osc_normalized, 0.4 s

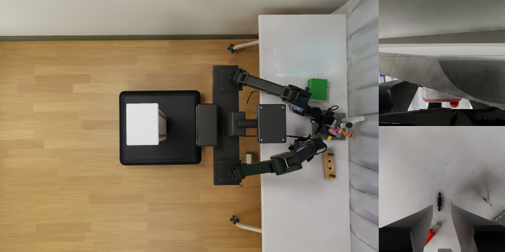R 349 -103 53, -2 7 -100, 72 69 4, 27. L 572 -8 56, 87 -48 -14, 49 87 1, 68. Camera -266 -50 1983, 2 2 -100, 100 1 2

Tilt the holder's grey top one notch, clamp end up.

[-0.003, -0.001, -0.076, -0.006, 0.011, -0.020, 0.38, 0.000, 0.000, 0.000, 0.000, 0.000, 0.000, -0.18]
